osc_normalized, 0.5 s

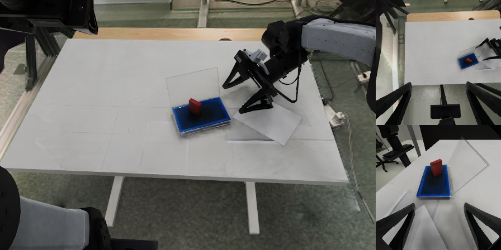R 399 42 33, -37 80 -48, 92 38 -8, 98. L 278 351 314, 49 -1 -87, -3 -100 0, 98. Camera -80 126 546, 59 6 -80, 6 -100 -3

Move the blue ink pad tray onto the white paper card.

[-0.001, 0.000, -0.003, 0.000, 0.001, 0.003, -1.00, 0.000, 0.000, 0.000, 0.000, 0.000, 0.000, -1.00]
